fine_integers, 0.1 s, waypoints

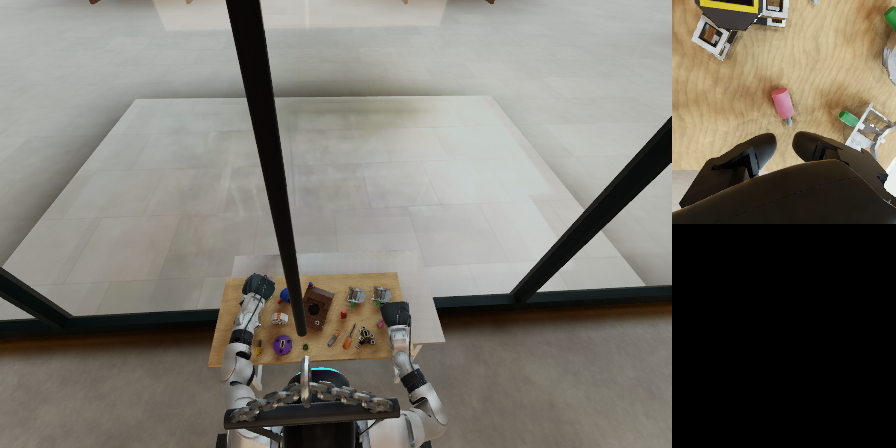R 333 -228 108, 23 0 -97, 94 26 22, 15, tips -25 69 123, -25 91 122, -58 39 53. L 437 223 108, 22 46 -86, 81 -57 -10, 81, tips 19 29 126, 21 121 127, 46 35 50. Camera -75 -17 1056, 66 -4 -75, -5 -100 1
33317,-22814,10846,17928,23404,2027,1455,-2509,6948,12272,-2496,9096,12165,-5772,3881,5349,43683,22322,10781,-24588,-12290,-5936,8146,1913,2940,12625,2084,12099,12658,4638,3498,5034

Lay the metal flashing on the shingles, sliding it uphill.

33332,-22752,10829,17967,23437,2046,1167,-2513,6923,12280,-2503,9118,12172,-5772,3881,5349,43594,22264,9945,-24619,-12246,-5770,8734,1902,3004,12635,2062,12013,12666,4638,3498,5034
